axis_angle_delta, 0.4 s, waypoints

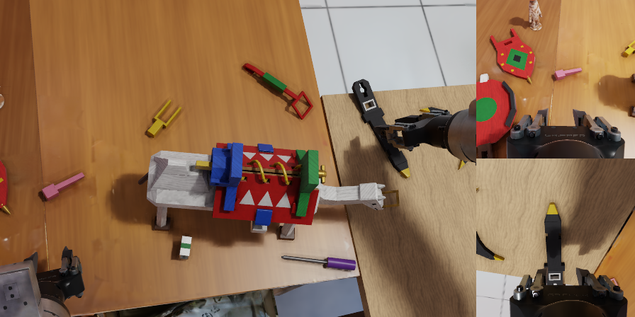R 650 -191 53, 45 19 -87, -34 94 3, 44. L 442 354 81, 57 9 -82, 18 -98 2, 39. Camera 294 213 872, 34 -16 -93, -6 -99 14

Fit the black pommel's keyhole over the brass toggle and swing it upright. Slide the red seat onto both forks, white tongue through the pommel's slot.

right position: 0.5 -1.2 -0.9; rotation: -0.59 -0.62 0.52 2.8; gripper: 4.4
left position: 1.1 8.4 -1.8; rotation: -0.03 0.34 0.94 14.3; gripper: 4.0
